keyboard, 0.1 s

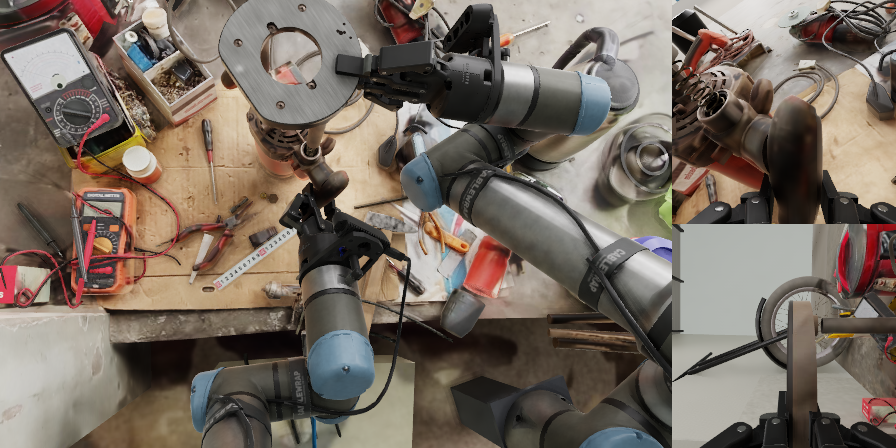R 85 483 265, -100 -3 8, -2 100 3, 16. L 83 721 173, -1 58 82, 86 42 -29, 37. Camera 865, 15 97 17, 99 -15 0

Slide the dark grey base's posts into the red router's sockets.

R> f1 x16 L> x37
